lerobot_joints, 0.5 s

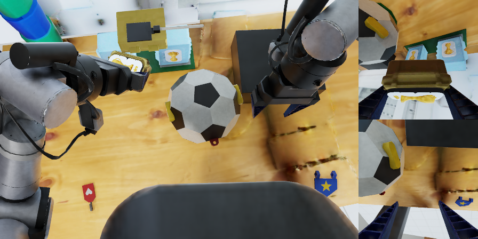R joints -61 -61 49 -93 -92 92 -50, 336 -215 179, -16 17 -97, 4 -98 -18, 77. L joints -31 22 -3 -121 38 100 -103, 436 108 226, 41 -36 -84, 40 90 -19, 90. Camera 139 2 888, 26 -1 -97, -4 -100 0
{"right_j1.pos": -61.2, "right_j2.pos": -61.4, "right_j3.pos": 49.2, "right_j4.pos": -93.5, "right_j5.pos": -92.3, "right_j6.pos": 92.4, "right_j7.pos": -50.1, "right_grip.pos": 74, "left_j1.pos": -30.9, "left_j2.pos": 21.6, "left_j3.pos": -3.1, "left_j4.pos": -120.6, "left_j5.pos": 38.4, "left_j6.pos": 99.7, "left_j7.pos": -102.6, "left_grip.pos": 87}

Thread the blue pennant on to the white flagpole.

{"right_j1.pos": -48.7, "right_j2.pos": -68.0, "right_j3.pos": 53.4, "right_j4.pos": -90.3, "right_j5.pos": -90.6, "right_j6.pos": 89.4, "right_j7.pos": -59.8, "right_grip.pos": 75, "left_j1.pos": -55.7, "left_j2.pos": 17.8, "left_j3.pos": -16.2, "left_j4.pos": -93.5, "left_j5.pos": 15.7, "left_j6.pos": 99.3, "left_j7.pos": -125.5, "left_grip.pos": 48}
